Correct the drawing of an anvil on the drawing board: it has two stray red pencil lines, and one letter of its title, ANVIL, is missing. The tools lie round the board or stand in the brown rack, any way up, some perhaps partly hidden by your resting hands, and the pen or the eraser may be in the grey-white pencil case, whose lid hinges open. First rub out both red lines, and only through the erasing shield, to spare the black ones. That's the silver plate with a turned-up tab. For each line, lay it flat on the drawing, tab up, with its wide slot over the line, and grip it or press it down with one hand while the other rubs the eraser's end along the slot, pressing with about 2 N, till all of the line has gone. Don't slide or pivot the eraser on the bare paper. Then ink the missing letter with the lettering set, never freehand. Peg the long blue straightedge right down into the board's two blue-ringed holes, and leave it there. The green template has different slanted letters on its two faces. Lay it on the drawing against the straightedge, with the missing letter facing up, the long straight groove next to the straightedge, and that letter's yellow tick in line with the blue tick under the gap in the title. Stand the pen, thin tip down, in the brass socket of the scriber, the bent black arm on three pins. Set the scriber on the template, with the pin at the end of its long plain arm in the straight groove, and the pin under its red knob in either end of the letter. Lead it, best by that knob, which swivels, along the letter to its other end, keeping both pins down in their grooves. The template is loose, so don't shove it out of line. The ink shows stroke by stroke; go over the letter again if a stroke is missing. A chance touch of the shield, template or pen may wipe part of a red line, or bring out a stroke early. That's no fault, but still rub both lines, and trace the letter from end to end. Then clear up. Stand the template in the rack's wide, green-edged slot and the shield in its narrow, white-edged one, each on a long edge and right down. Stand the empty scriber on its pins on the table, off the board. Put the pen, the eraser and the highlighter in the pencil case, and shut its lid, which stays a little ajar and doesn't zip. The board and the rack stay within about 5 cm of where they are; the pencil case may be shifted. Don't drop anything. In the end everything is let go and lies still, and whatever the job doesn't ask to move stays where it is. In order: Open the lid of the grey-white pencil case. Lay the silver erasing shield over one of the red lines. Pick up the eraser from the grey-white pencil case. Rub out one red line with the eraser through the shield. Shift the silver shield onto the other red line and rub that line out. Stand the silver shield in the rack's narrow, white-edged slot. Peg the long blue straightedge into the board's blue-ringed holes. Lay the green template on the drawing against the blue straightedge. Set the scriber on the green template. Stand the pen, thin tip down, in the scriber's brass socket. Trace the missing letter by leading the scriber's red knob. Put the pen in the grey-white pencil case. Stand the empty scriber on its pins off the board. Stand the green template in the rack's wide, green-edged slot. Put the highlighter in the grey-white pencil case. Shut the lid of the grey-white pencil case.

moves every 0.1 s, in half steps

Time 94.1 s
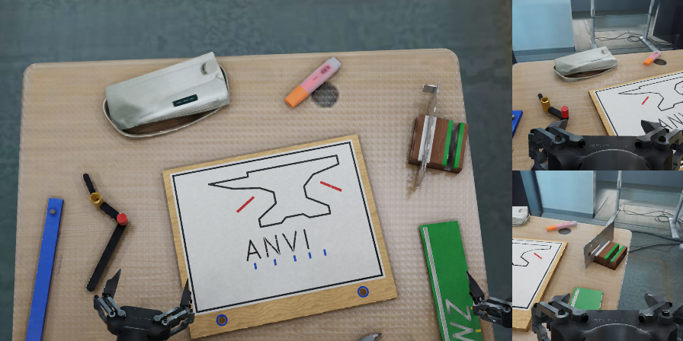C574 R600804301476558578595499530103e609727160 L467803295511557582599501487104e455732148

R475504514500496500490 L498510526504496500482
R447508530498492500490 L494518550506492500482
R435508539498490500493 L495524560506490498487e478550548
R456500529500494500500 L497518540504494500500e457530537
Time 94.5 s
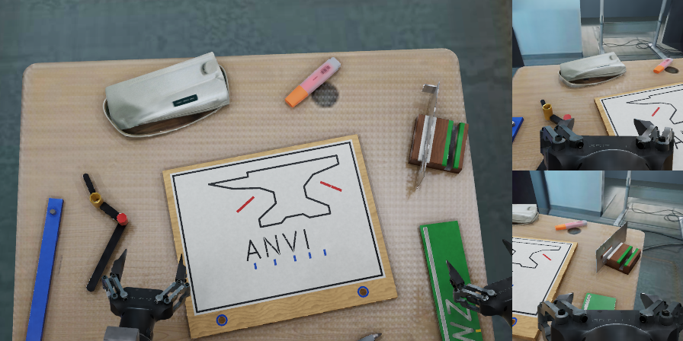C574 R592806305473560576594499534094e609731163 L466805303506554584600500492086e455737153

R456502527500494500490 L499520540504496502483
R445508532500492498490 L498524552506492500483
R435506539500490500493 L495524562508490499488e490544553
R458506525500494500500 L497520538504494498500e471526540
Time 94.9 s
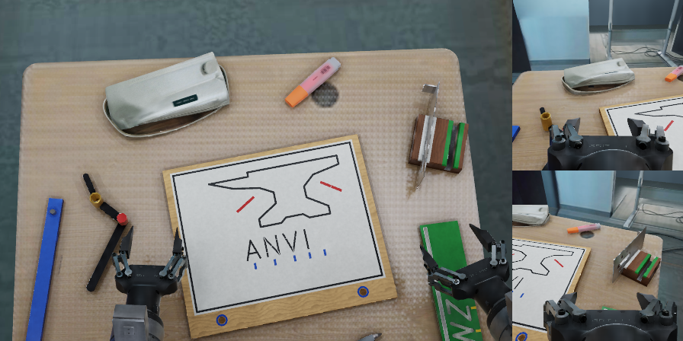C574 R581807311469560574592499539085e610737169 L465809313502550587600501498070e452745162

R460506527500494500490 L497522540504496500482
R447512530498492500490 L496524552506492500482
R435508539498490500493 L495526562506490500488
R458506525498494498500 L499520538502494500500e479522542
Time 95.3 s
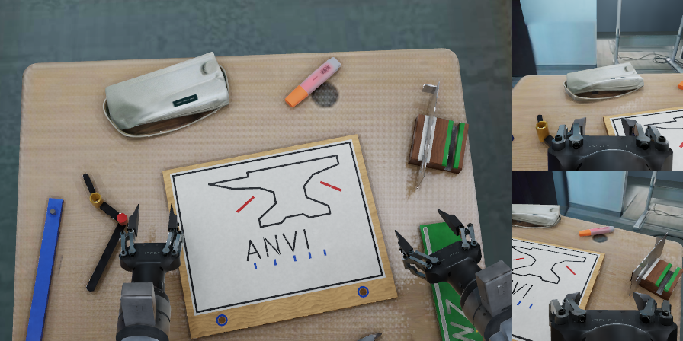C574 R571809317466561572590499544076e609742176 L464813323497546589600501502052e453751171

R460506527500494498490 L497520540504494500482e470520546
R447512530500492500490 L496522552506494502482
R437510537500490500493 L497526560506492500488
R458508525 L497520540504494500500
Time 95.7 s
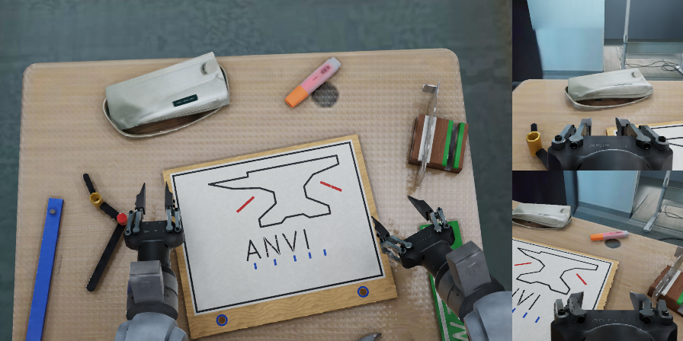C574 R560811323462561569587498549066e608748185 L463816334492542590600501508035e452757182

R458506527498494500489 L495522538504494500482e486516547
R447512530496494500490 L494526550506492500482e483520561
R435508537498492500493 L495526562506492500488
R456508525500494500500 L497522540502494500500
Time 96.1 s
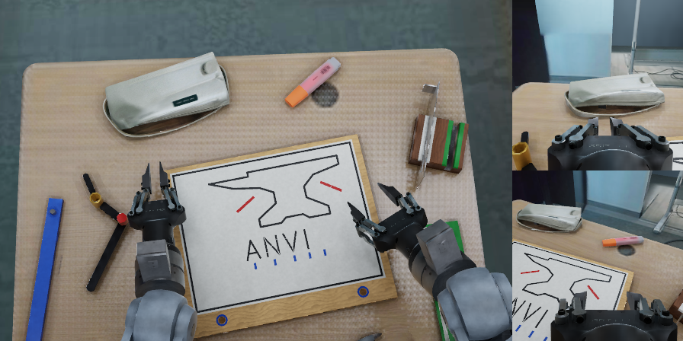C574 R550812329459563567585498553057e606753193 L462819343488538592599501513018e451760191

R458508525500494500490 L499522538504494500482
R447512530498492500490 L494524550506492500483e495514564
R433510537498490500493e491522563 L495528560506490500491e494514578
R458508527498494500500e498512546 L495520542504494502500
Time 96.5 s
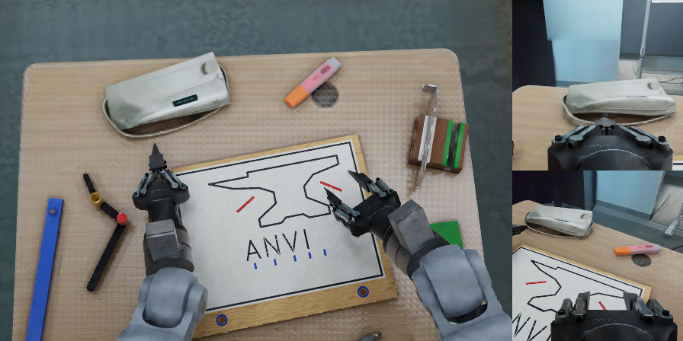C574 R539814335456563564581499558048e603757203 L461823354482534592598500519000e452763203

R458508525498494500490 L499514514
R449514530498492498490 L502508500
R435510537500490500493 Le471496512
R458508525498494500500 Le465494513
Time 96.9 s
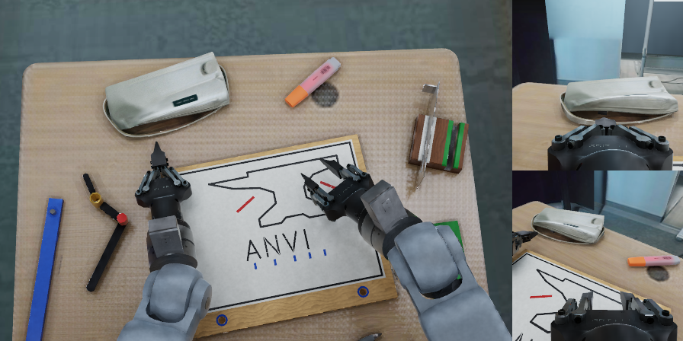C574 R529815341453564561578499562038e600760213 L462825355481534592598500520000e450763206

R460510523498494498490
R447512530498492498490e491506558
R435512535498490500493e487506569
R460510525498494500500 Le481496507
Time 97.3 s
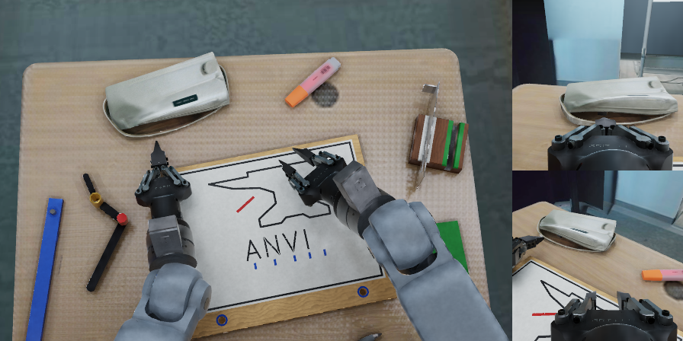C574 R518817347450564558575499566029e597761224 L462825355481534592598500520000e448763207

R458510525498494500490 Le477496508
R445514530498492498490
R437510537498492498493e480498571
R460510523e498494552
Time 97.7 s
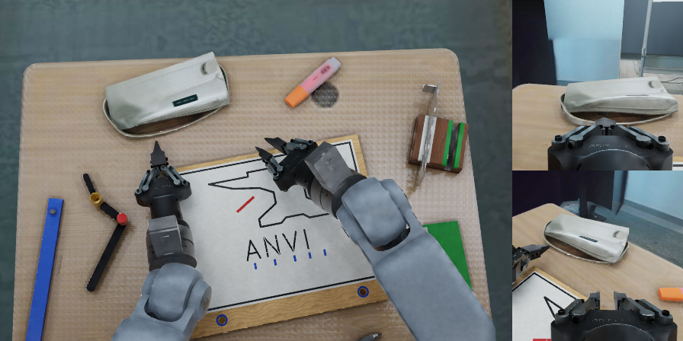C574 R507818353447565555572499570019e592762235 L462825355481534592598500520000e446762208

R462510525500494498490
R452516528498492498490 Le483496507
R439510533498490500493 Le481496509
R458508525498494500500e488488553
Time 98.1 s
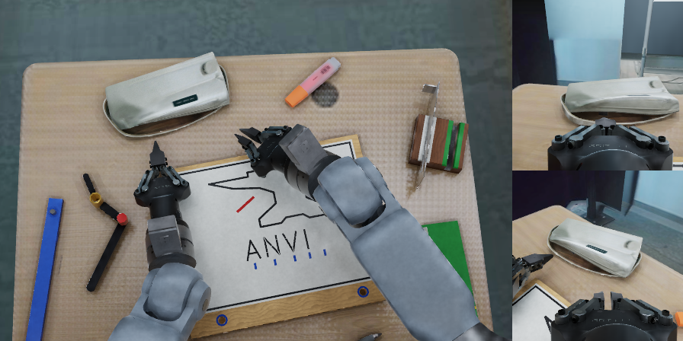C574 R498820358445566551568500573010e588761244 L461825355481534592598500520000e444762209

R470510522498496498490e496486548
R472510520500494498490
R472506520
R475508514498496500500
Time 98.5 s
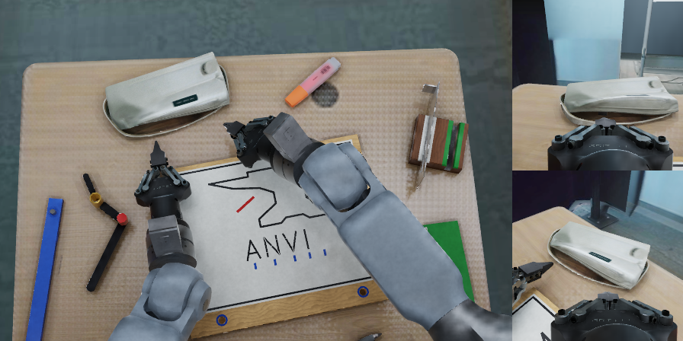C574 R492822362443566549565500576000e586758252 L462825355481534592598500520000e443762210

R479506510e501486536 Le488496505
R485504511e507484535 Le485496507
R491506509500496498500
R491506509
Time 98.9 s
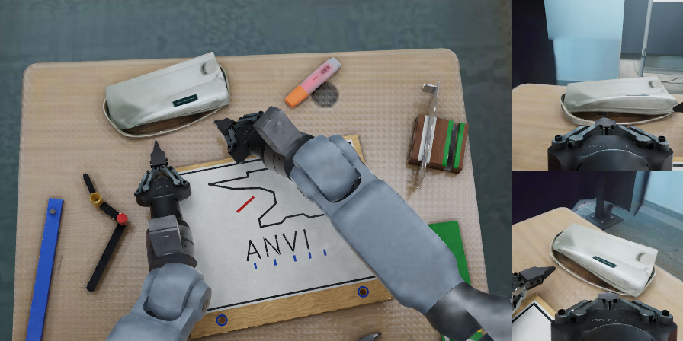C574 R488822364443567547564500577000e586756258 L462825355481534592598500520000e442762210

R491502511
R485502507
R490502503e510486525
R496502502e514486521
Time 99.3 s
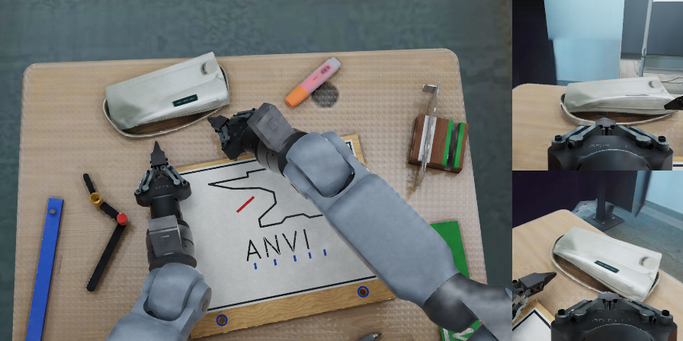C574 R485822365442567547564501577000e585755261 L462825355481534592598500520000e442762211

R506502504
R504502502
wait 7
L497508512
L494516524
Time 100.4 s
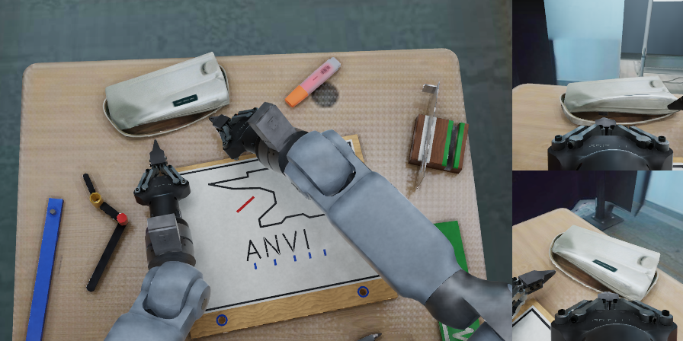C574 R486823365442567547564501577000e586754262 L461825356481534592598501520000e442762211

L494516528
Re515488517 L496512526
Re519486520 L496510526
L496510528
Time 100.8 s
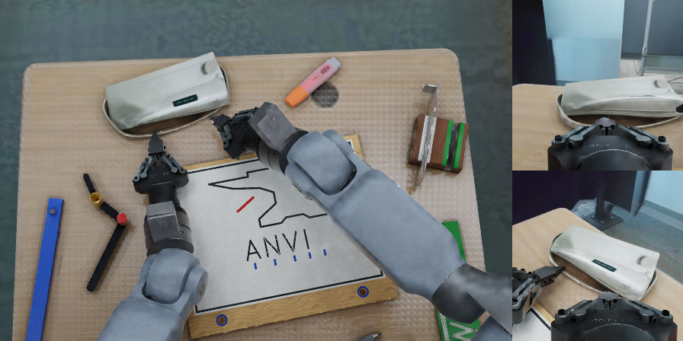C574 R486823365443567547564500577000e588752264 L460828362481534592598501519000e443762217

L496510526
L494510526e496498530
Re511490513 L496510526e495496532
Re513488517 L494510526
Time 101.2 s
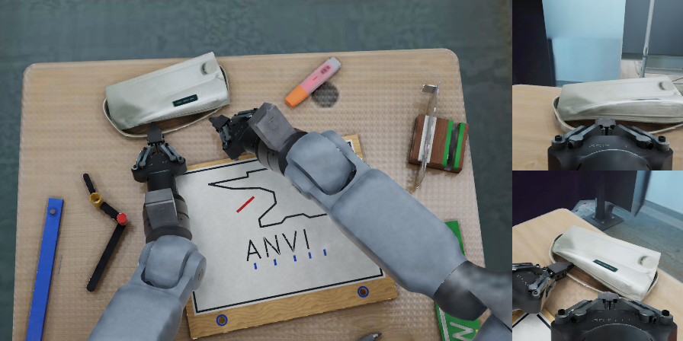C574 R486823365442567547564501577000e589752265 L459830368481534592598500520000e444762223

L497502514
L504492504
L506484500
Re509490513 L502482498
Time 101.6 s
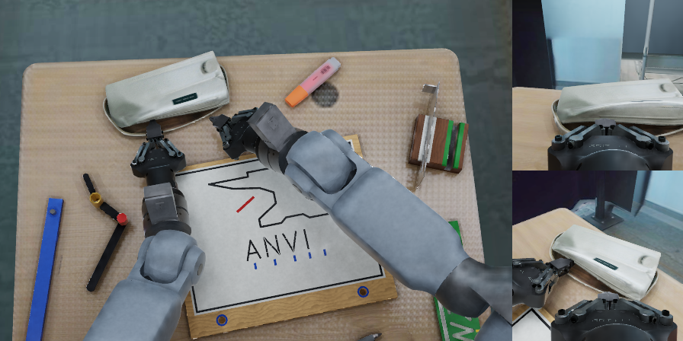C574 R486823365442567547564501577000e589751267 L459828369481534592598501520000e443762224

R487514515500498498500e488486527 L502476500
R476524528 L500472502
R476520524 L502474504e484494501
R485522517 L502478506e486494503
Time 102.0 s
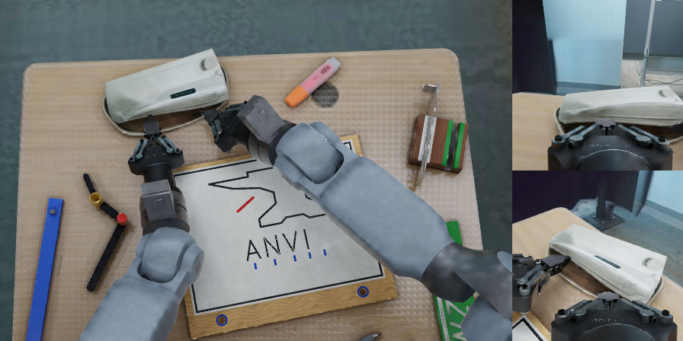C574 R482826369442567547563500578000e585748272 L458824369481535592598501520000e441761223

R487522517 L505480508
R483520515e476486524 L507478509
R487516511e482486523 L504482506
R495510510 L504486504
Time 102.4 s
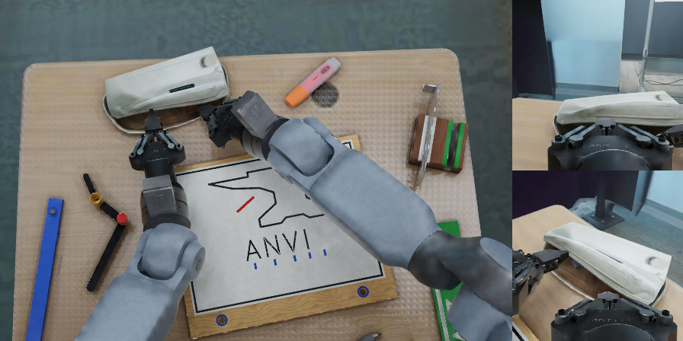C574 R480830372443567547563500578000e580746275 L459821370481534592598501520000e440761224

R496510504 L502492502
R494512500 L500496502
R494516498
R494516500
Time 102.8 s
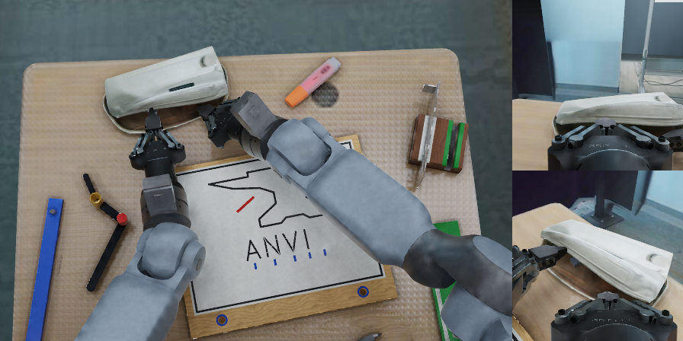C574 R479831373442567547563500577000e578746276 L459821370481534592598501520000e440761224

R496514498e495492510
R500512494e501494508
R504512494
R506510494
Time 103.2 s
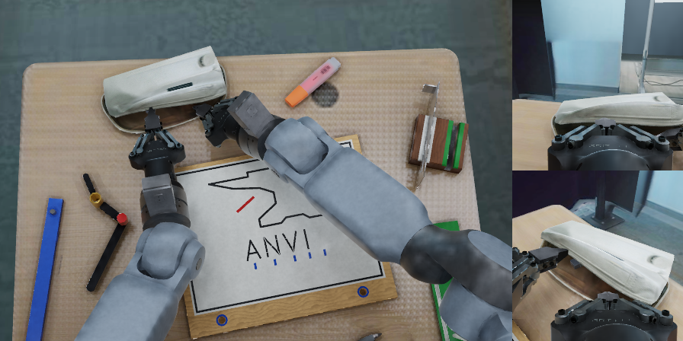C574 R478832374442566547563500578000e577745277 L459821370481534592598500520000e440761224

R506510494
R504510494
R504510494
R506510494
R506510494
R504510494
R504510494
R506510494
R506510494
R504510494
R504510494 L497490510500506500500
R506510494 L495482518500510500500
R506510494 L490474523498506500500
R504510494 L496474524496504500500
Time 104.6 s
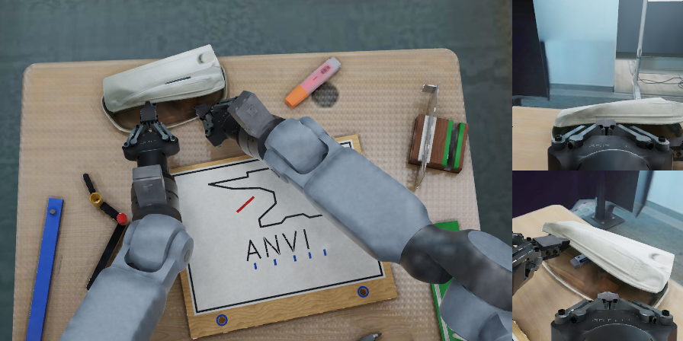C574 R478832374442566547563500578000e577745277 L458818373485535592599501515000e437760225

R504510494 L500470528492504499500
R506510494 L498472530488502499500
R506510494e505492508 L497472540486500497500
R504510494e507492509 L495480544482498497500
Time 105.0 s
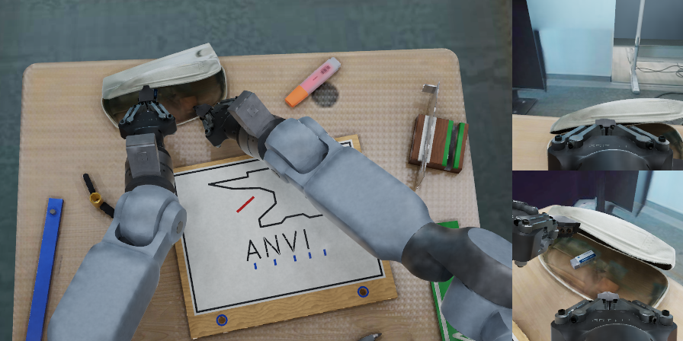C574 R478832374442566547563500578000e578744278 L457814380488546588599501514000e435758231

R504510494 L490488547482498497500
R506510494 L490496547480500496500
R506510494 L485512541478500496500
R506510494 L485514543478498496500
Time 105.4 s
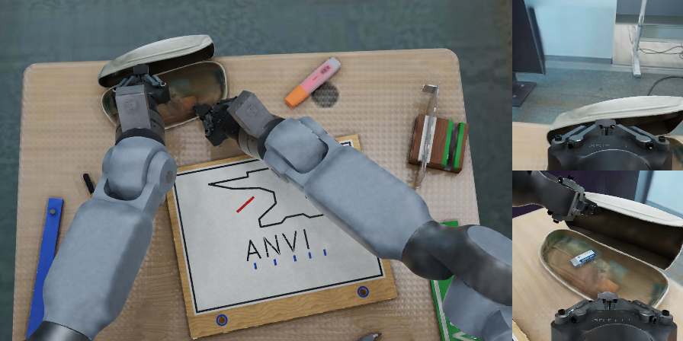C574 R478832374442566547563500578000e578744279 L456813388489557582599500513000e436756241

R506510494 L487524533478498498500
R506510494 L490524529480500498500
R504510494 L499508490488500499500
R504510494e505492508 L510486455
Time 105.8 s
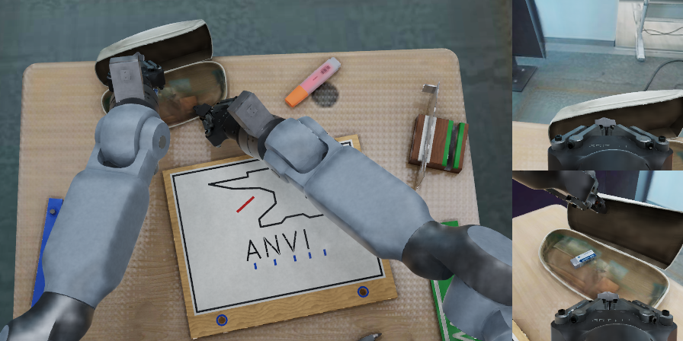C574 R478832374442566547563500578000e578744279 L454815391489567573599501514000e437753249

R502494498e511488511 L509484433500500500514e460504445
R502480500 L495482431500500498509e448496444
R498476502 L490486447500502500507
R498458496496500496514 L492490447500502500511
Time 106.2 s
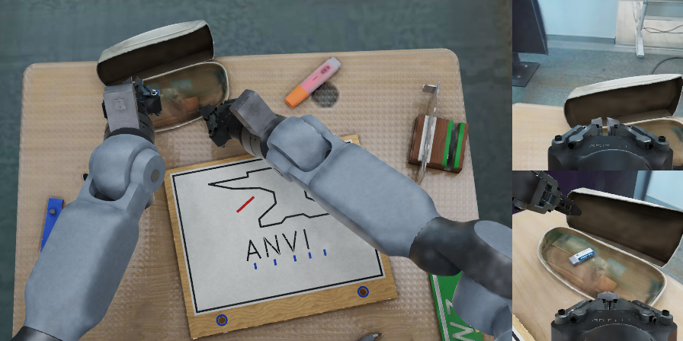C574 R481831372445570546563500577001e581742280 L453812378489567573599500514010e429753238

R499442488493502491514 L485490439500500500510
R495432490494502494511 L481492438500500500507e448482452
R487450491498500498500 L493494461e454478476
R491458493498502498517e515478519 L494494469500502502512
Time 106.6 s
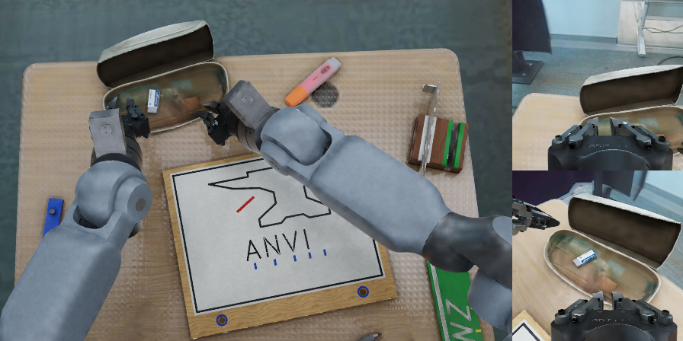C574 R483823369450575543565500576015e586740281 L449810369489567573599500514020e421751230

R497462492494502496517e514472525 L497498468500502500512
R494458496496500496512 L493500467500500500508
R492464497498500498500 L492498473e469480488
R492470495498500498500e508476521 L496498478e468476495
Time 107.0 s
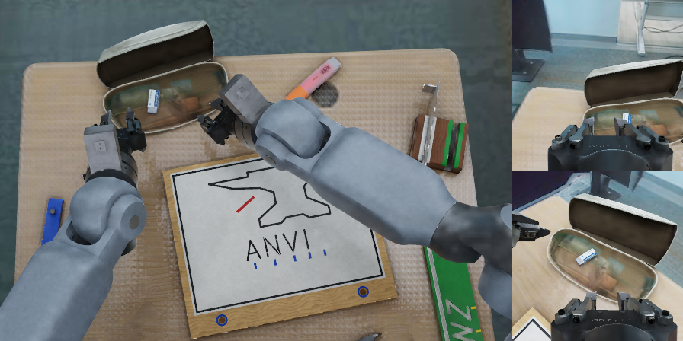C574 R484819367454579540566500575029e588737284 L447810363489567574599500514030e417748226

R494472500e508468527 L495498484
R494472502502498498500 L501498486
R494478500500500498500 L497502482
R490476497498500498500 L495502484e478482496
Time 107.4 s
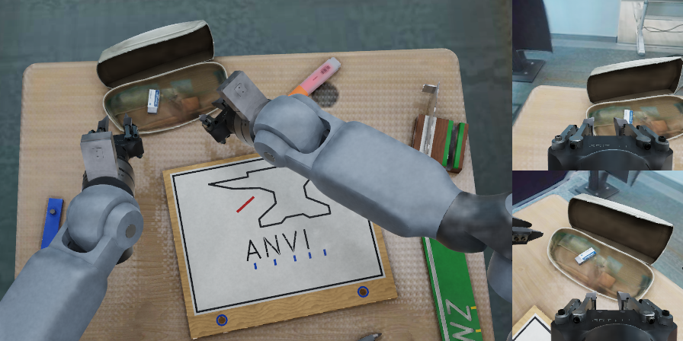C574 R485817367457581540567499575029e589733287 L447809361490567574599500514030e414746225

R490476499e504468526 L495502486e478480500
R486478503e504468524 L499500492
R494484506 L502500496
R492490501
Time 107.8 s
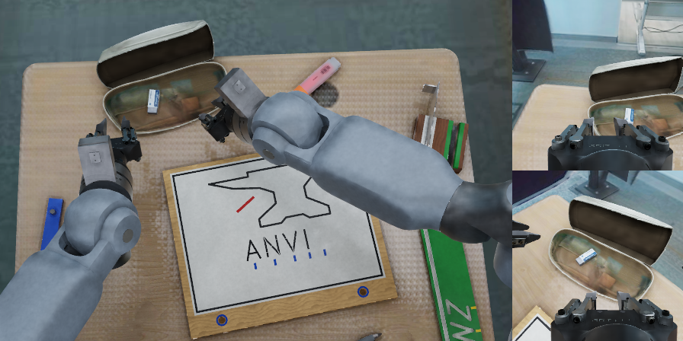C574 R485815366457582539567499574029e591729290 L446808359490567574599500514030e411744225

R490490501 L500504498
R488490501 L500504498
R488490501 L500504498
R490490501
R490490501
R488490501
R488490501
R490490501
R490490501
R488490501
R518486499502510502500
R548484496502518502500
R561484489502520502500
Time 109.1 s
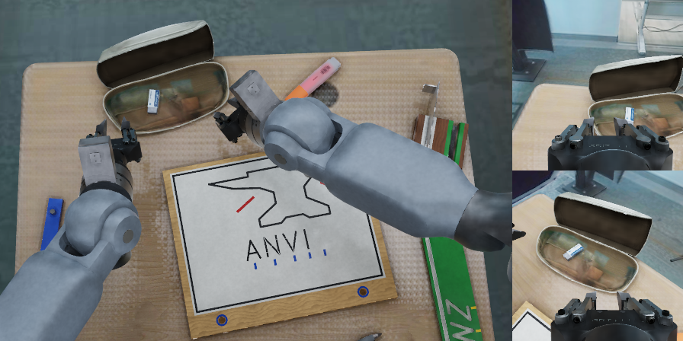C574 R494814367462581544574498568029e596730288 L446809359489567574599500514030e411744225

R531484488502512504500e538486497
R527484488502512504500e536478501
R550478498506518500500
R561480493504522502500
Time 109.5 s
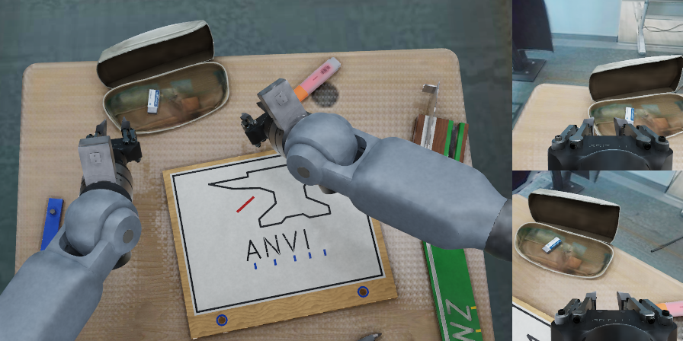C574 R506813365468581550582497557029e605729285 L446809359489567574599500514030e411744225

R529486488502512504500
R529484492502512504500e530478500
R547482494504518504500e538474497
R564480497504520500500
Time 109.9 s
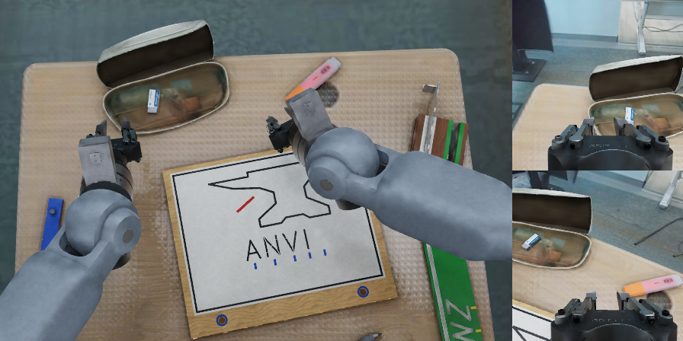C574 R517812363474580554588497546029e612727282 L446809359489567574599500514030e411744225

R533484493502512502500
R531484492502514504500
R549484494504520504500e531490484
R563484493504522502500e538488481
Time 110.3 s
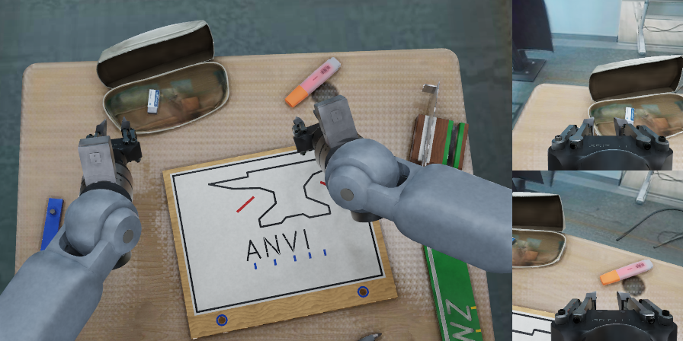C574 R529811362482579558594497534029e619726278 L446809359489567574599500514030e411744225

R535486493502512500500
R531484494502512502500
R547484494504518504500
R565486493504522502500
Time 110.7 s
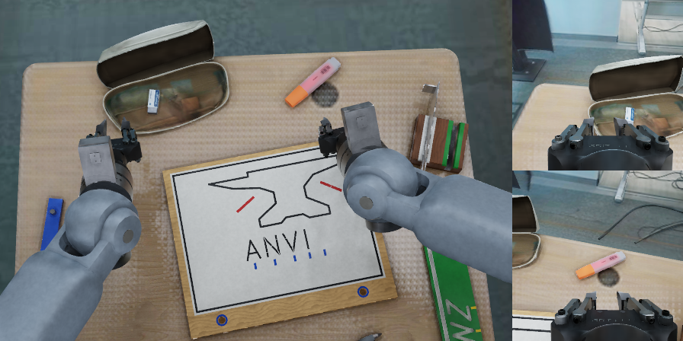C574 R541809361490579561597496522029e624725274 L446809359489567574599500514030e411744225

R535488493502514502500
R533486495502514504496
R549484494504518504500
R565486493504522502500
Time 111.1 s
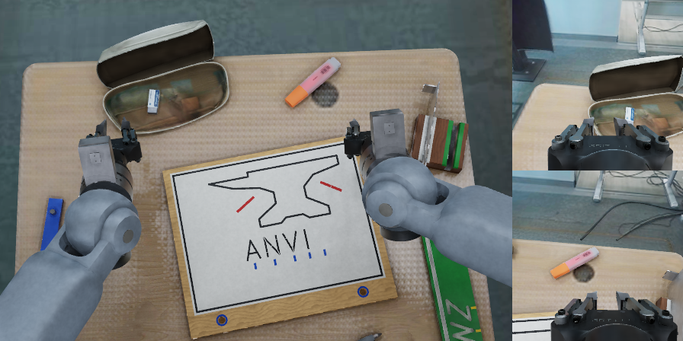C574 R553808359497578563599496509026e629724269 L446809359489567574599500514030e411744225

R535488495502514502500
R534486497502514502500e512508477
R550484496504520502500e518508469
R561488493504520502500
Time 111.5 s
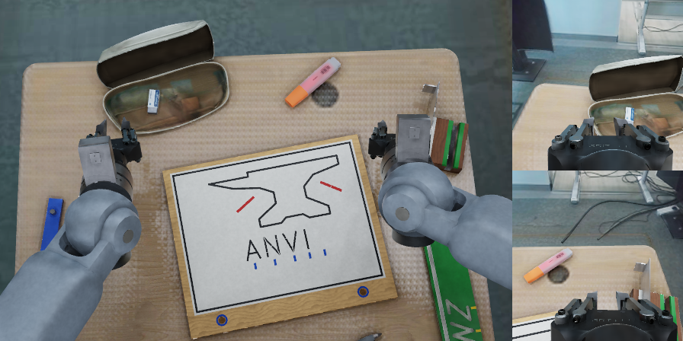C574 R564807358506577563600496497026e633725264 L446809359489567574599500514030e411744225

R537488495502514502500
R530488496502512502500
R526488498502510504500
R528490498502510502500
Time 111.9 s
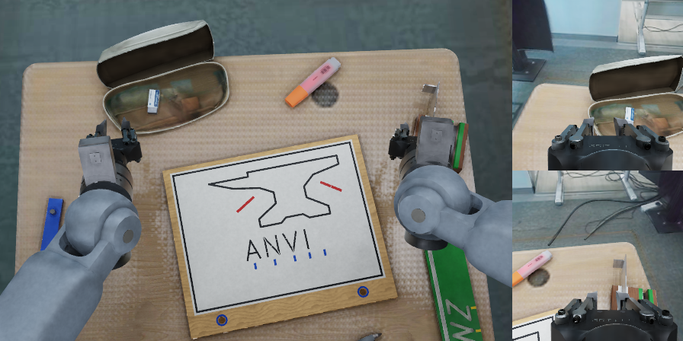C574 R573806356511577563599496488026e636723261 L446809359489567574599500514030e411744225

R520488502504510502500
R512492499502508502500
R510492499
R506490502502504502500e501506488
